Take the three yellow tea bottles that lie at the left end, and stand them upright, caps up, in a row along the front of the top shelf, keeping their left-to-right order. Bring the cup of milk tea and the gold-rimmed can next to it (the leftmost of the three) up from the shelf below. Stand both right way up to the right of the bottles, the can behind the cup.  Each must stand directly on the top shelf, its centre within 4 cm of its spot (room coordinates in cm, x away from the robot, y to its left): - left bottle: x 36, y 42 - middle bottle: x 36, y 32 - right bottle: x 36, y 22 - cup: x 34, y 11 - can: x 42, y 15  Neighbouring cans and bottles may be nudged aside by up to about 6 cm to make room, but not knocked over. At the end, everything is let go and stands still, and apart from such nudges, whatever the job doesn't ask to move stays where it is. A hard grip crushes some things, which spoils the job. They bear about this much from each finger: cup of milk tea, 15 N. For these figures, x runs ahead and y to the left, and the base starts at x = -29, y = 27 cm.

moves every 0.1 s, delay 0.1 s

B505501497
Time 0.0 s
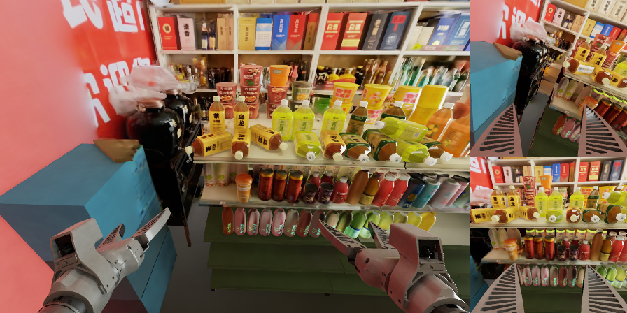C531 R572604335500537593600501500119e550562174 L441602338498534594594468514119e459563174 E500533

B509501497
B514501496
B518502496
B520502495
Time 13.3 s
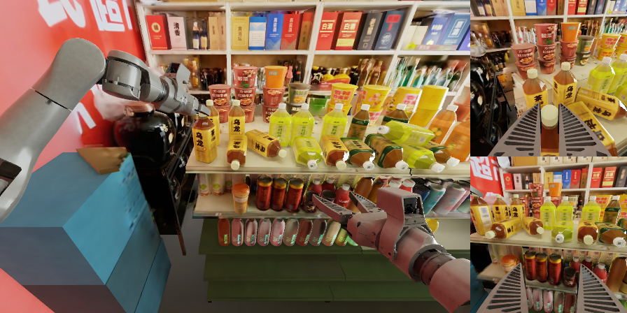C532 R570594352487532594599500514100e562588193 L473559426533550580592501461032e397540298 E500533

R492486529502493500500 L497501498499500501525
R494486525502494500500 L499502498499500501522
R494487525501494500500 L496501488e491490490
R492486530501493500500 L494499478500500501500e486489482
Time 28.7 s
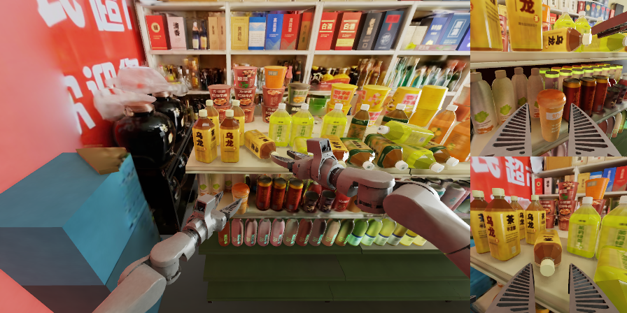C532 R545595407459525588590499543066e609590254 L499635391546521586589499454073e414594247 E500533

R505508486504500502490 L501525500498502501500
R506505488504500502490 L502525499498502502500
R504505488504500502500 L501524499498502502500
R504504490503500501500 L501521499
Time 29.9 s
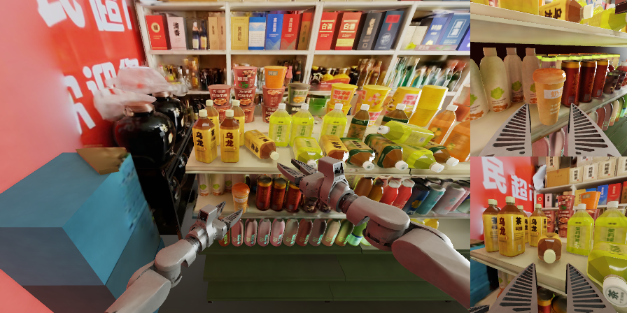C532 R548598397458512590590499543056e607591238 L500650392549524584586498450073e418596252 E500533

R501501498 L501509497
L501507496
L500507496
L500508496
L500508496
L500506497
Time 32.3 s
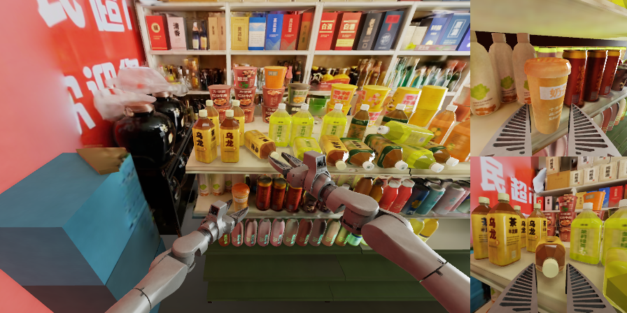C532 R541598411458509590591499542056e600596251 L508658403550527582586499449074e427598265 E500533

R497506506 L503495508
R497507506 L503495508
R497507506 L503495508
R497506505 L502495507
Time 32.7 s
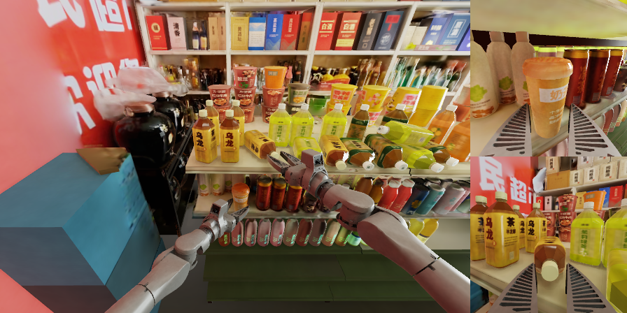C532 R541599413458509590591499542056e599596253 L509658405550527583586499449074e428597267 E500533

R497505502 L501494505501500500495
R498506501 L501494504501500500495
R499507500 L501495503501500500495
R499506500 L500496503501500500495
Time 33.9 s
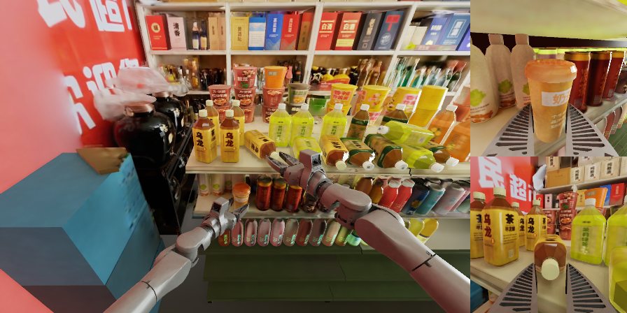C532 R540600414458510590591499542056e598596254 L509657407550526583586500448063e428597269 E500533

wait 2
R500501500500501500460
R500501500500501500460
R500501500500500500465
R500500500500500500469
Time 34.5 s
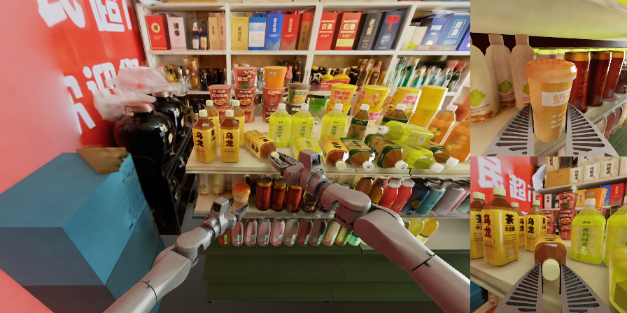C532 R540600414458510590591499542032e598597254 L509657407550526583586500448063e428597269 E500533

R503486496503502501469
R505473491505504502469
R506455488509506504490
R506443488512507505490
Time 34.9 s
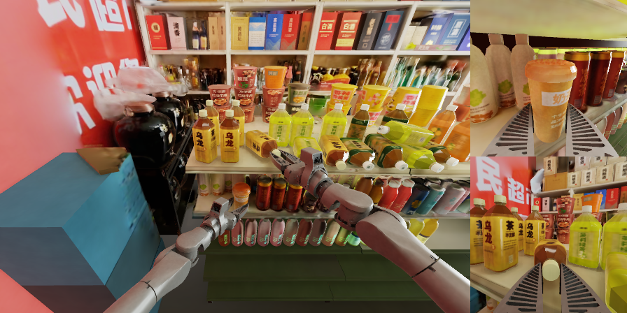C532 R541594412462507592592498539032e598597251 L509657407550526583586500448063e429597269 E500533

R501437491515508506490
R498433494517509507490e476511494
R490438500517509507490e467513503
R486441505517509507490
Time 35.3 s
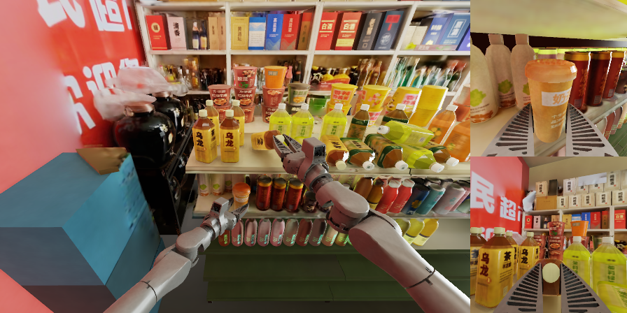C532 R541575410473489596596497527032e592600249 L509657407550526583586500448063e429597269 E500533

R483446511513508505490
R482450515508508504490
R484463514497506501490
R488475513487504499490
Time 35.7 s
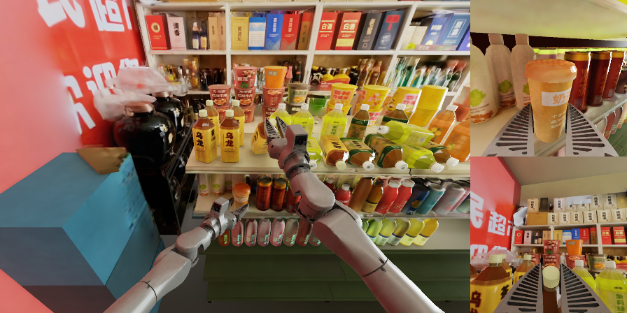C532 R533560415484479596599498516031e579602257 L509657407550526583586500448063e429597269 E500533

R488477510484504498490
R487478510483504498490
R486479511485503499490
R486480510488502500490
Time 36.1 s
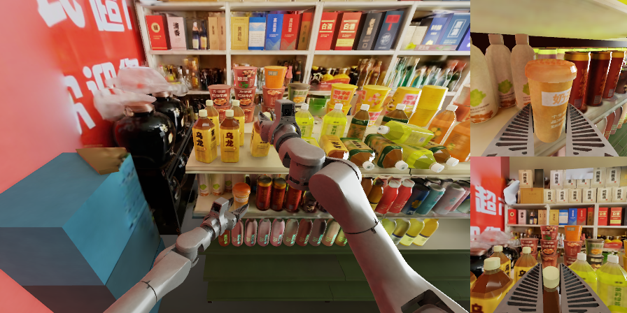C532 R529557420490505599599498510031e568599273 L509657407550526583586500448062e429597269 E500533

R488482509490501500490
R491483508493501501490
R493485506495501501490
R493488505496501501490
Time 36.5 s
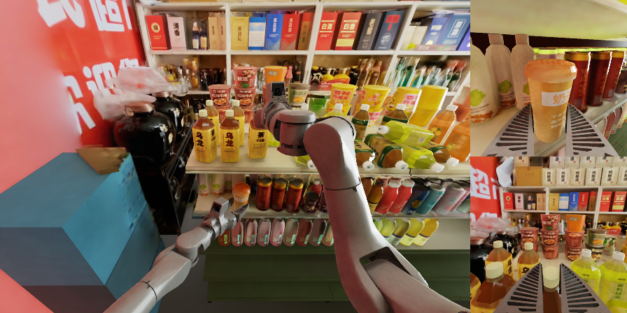C532 R525555423492521598600498508031e553591287 L509657407550526583586500448062e429597269 E500533

R494489505497501501490
R494490504497501501490
R495490504496501501490
R495490504496501501490
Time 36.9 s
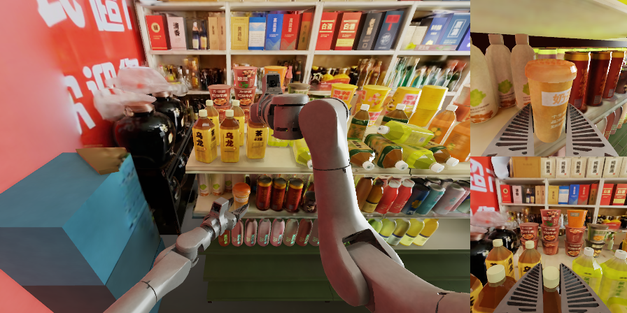C532 R523555425494528596600498507031e546585292 L509657407550526583586500448062e429597269 E500533

R495490503
R500490503
R503493502
R502493501
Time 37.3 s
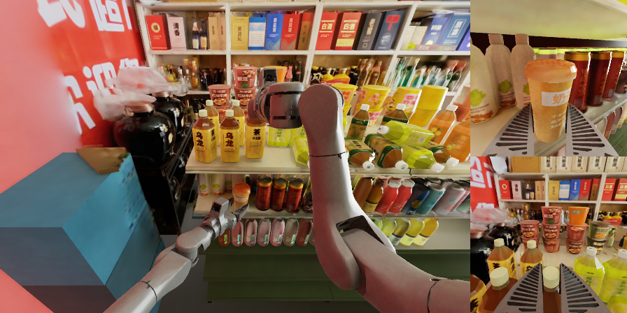C532 R521554426494531595600498507031e544581296 L509657407550526583586500448062e429597269 E500533

R501493501
R501493501
R501495501
R501496500
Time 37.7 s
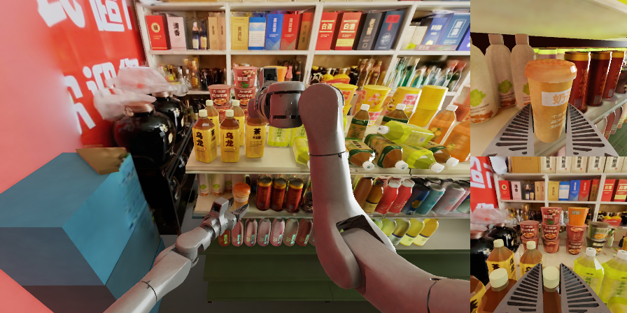C532 R521553426494531595600498507031e544581296 L509657407550526583586500448062e429597269 E500533

R501497500
R500497500
R499497500
R499498500
R499500500500496501490 L495492490
R499502499498492501490 L490484481
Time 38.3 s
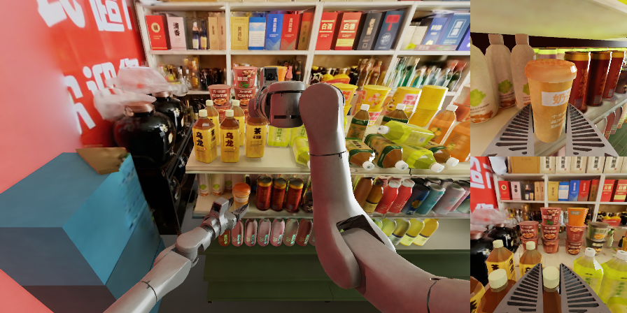C532 R521553426493531595600498508031e546581297 L509656407550525583586500448062e428597267 E500533

R503502500497490501490 L484488471
R508502502498491500490 L483494466
R507503501498492500490 L483496464
R502503500498494500490 L489500476
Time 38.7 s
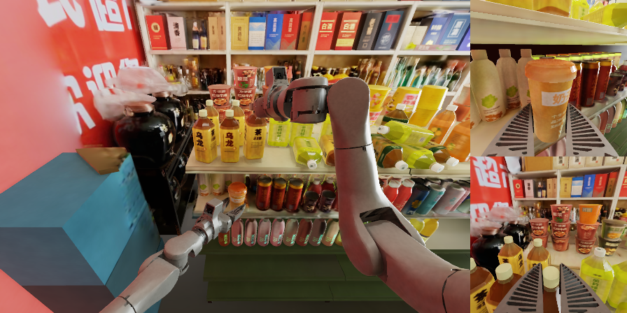C532 R521554425479534592598501522031e558580301 L504649397550524583586500448062e420596257 E500533

R503503501e520498504 L491492481
R502505501e518501500 L489478482
R503507501 L488473480
R504505501 L493487485
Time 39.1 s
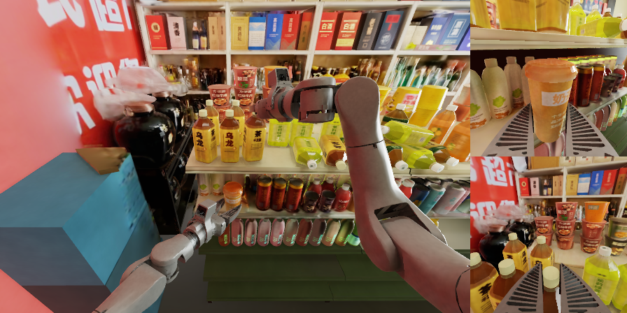C532 R521556425475535590597501526031e565580302 L500641390550525583586500448062e414594249 E500533

R501505500 L496485490e495497487
R499505500e514500499 L495474492e494496487
R500506500e517500499 L496467491
R504503501 L498482492
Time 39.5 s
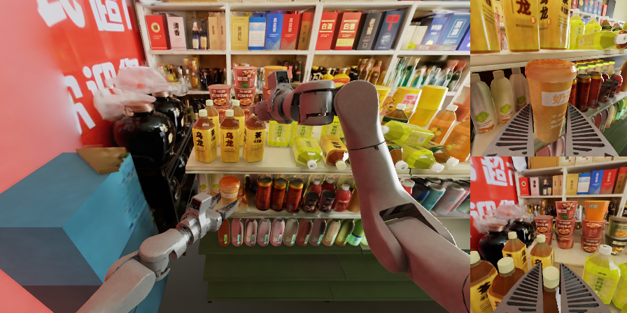C532 R520557425475535590597502526031e568580302 L497631387550525583586500449062e410592244 E500533

R504501501500501499526 L497482494
R500501500500500500526 L496473494
R500501499500500500523e511497501 L495466494
R500504499499500499505e514497501 L498481495
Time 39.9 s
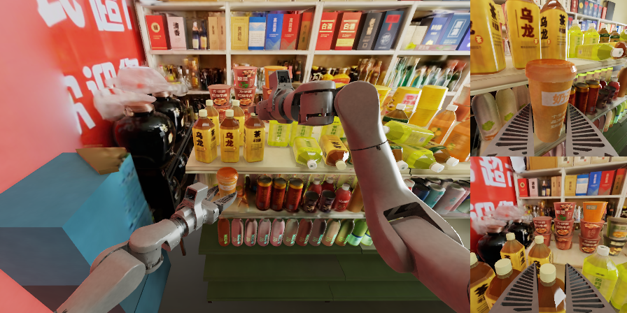C532 R521557425476534591597502525053e571580302 L495620386550525583586500449062e407590242 E500533

R506503492501501499500 L498481495
R505503483502500500500 L496472494
R507507479502500501500 L496466494
R504508485 L499481494e500500497
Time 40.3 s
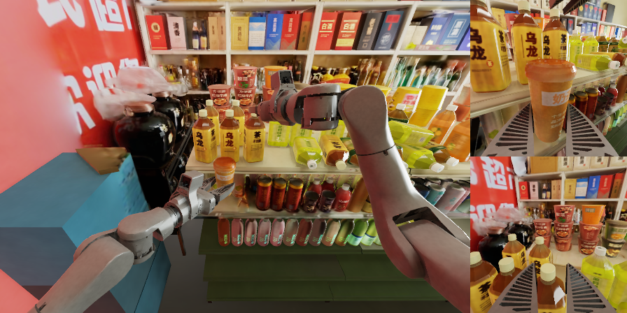C532 R523555421476531592597501525055e575582299 L493608385550525583586500449062e405588242 E500533

R504519484501500500500 L499480495e501501498
R506528479502501500500e527521465 L497471495
R507536475502501500500e528525456 L497465495500499500500
R505528482 L499477496
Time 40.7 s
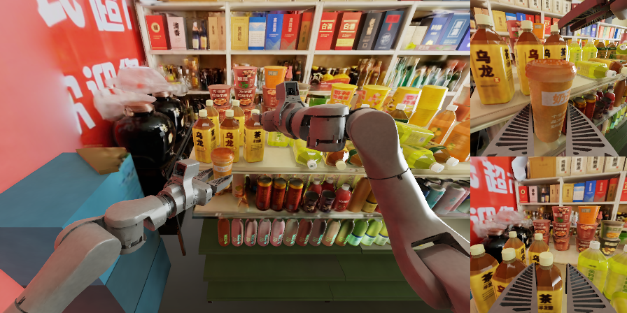C532 R526559415477527594597500524055e581588290 L491598384549526583586500449062e404587241 E500533

R503531483500500500495 L502492497
R506533481502501501495
R505542477
R502532484e507511467
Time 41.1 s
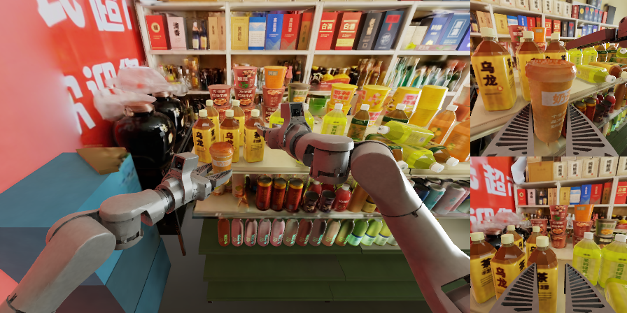C532 R529568409479522595598500522050e587595276 L491594383549525584586501450062e404587242 E500533

R502531485500500500500e505510467
R503536481
R502544477500500500500
R501530484
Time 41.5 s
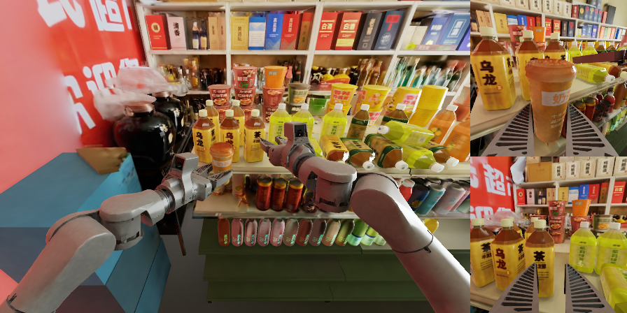C532 R532578404480520596598499520050e590598262 L491594383549526583586500449062e404587242 E500533

R500532486498500501494
R503535486498502501494
R504544483497502500500
R502531488
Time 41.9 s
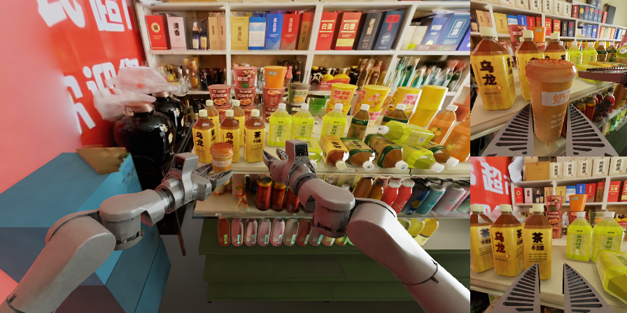C532 R534589399483519597598499518044e593599251 L491594383549526583586500449062e404587242 E500533

R502532490497501500500
R503537490497503500500
R504544488496503500500e494503478
R502530491497502501500
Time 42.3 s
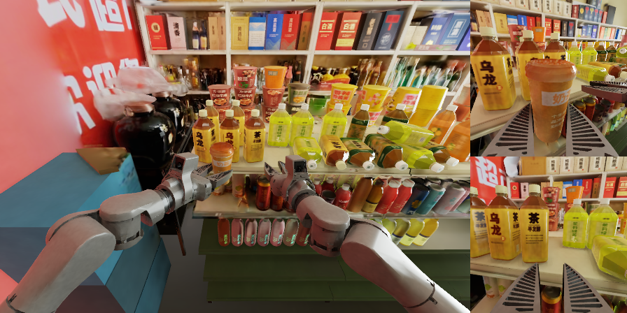C532 R536600397487521597599498514044e593600244 L491594383549526583586500449062e404587242 E500533

R500531491496502501492
R502537492495504501492
R505543492494505500500
R502529494496503500500
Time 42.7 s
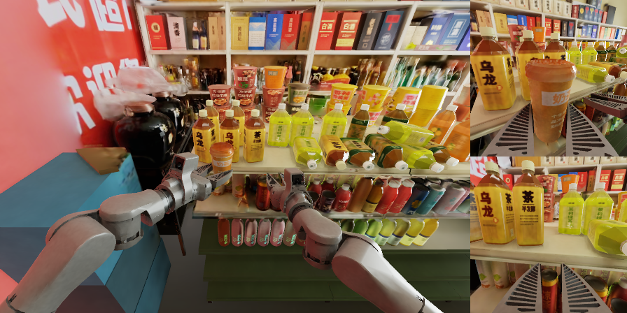C532 R538612395492526596600499509035e589601240 L491594383549526583586500449062e404587242 E500533

R502529494496502501500
R504536493495504501500
R505543491494505501500
R502529493496503501500
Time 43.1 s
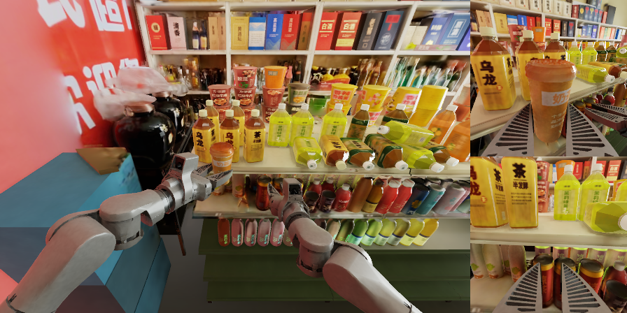C532 R541623394497530595600499504035e586602238 L491594383549526583586500449062e404587242 E500533

R502528493497503500493
R504536493496504500493
R505543492495504501500
R503528493496503501500e490502493
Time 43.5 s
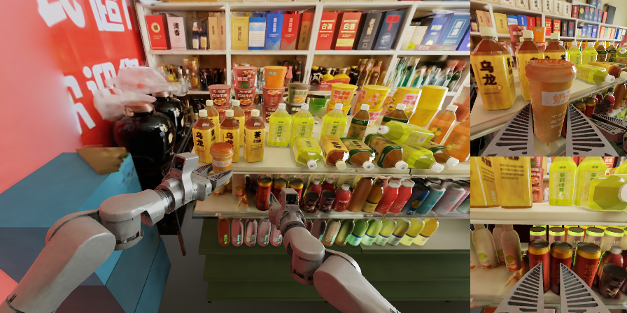C532 R543635393502534594600499499028e582603237 L491594383549526583586500449062e404587242 E500533

R503528494496502501500e489502494
R504538495496503501500
R505542495496503501500
R501527496497502501500
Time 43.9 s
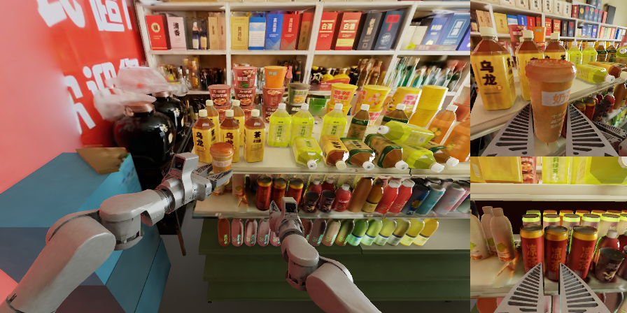C532 R546646392506538592600499494028e577604236 L491594383549526583586500449062e404587242 E500533

R501520500
R501519503
R502518503
R501514503
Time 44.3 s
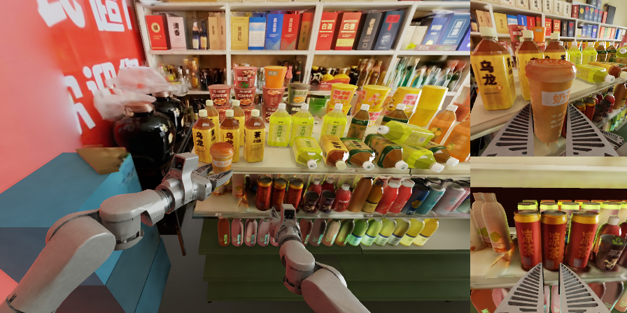C532 R547655393507540591600499493028e575604237 L491594383549526583586500449062e404587242 E500533

R500511502
R500509501
R500508501
R500508500
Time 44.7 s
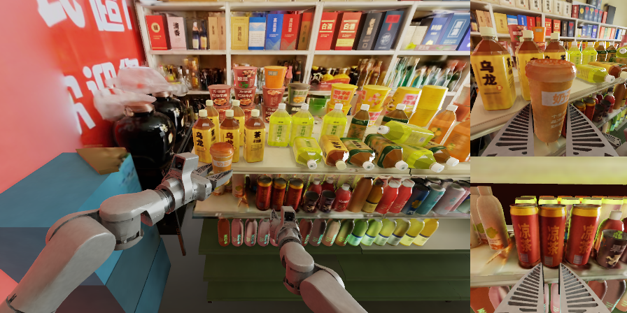C532 R548659394507540591600499493028e574604238 L491594383549526583586500449062e404587242 E500533

R500507500
R500507500
R499507500
R499504499
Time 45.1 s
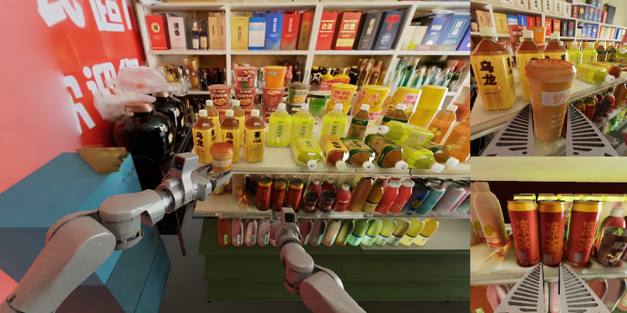C532 R548661395507540591600499493028e574604239 L491594383549526583586500449062e404587242 E500533

R499502499
R499501499
R499501499
R499502498
R499502498
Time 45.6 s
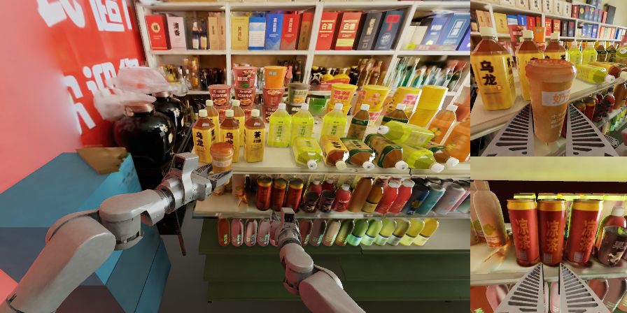C532 R548661395507540591600499493028e574605240 L491594383549526583586500449062e404587242 E500533

R501502498
hold
hold
hold
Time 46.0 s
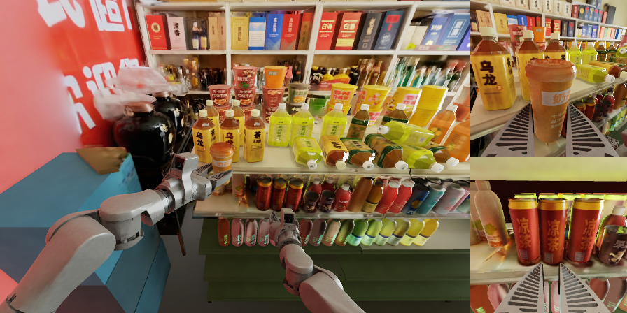C532 R548662395507540591600499493028e574604240 L491594383549526583586500449062e404587242 E500533

hold
R502506510499501500500
R504512520498501500500
R502505524
R501499522
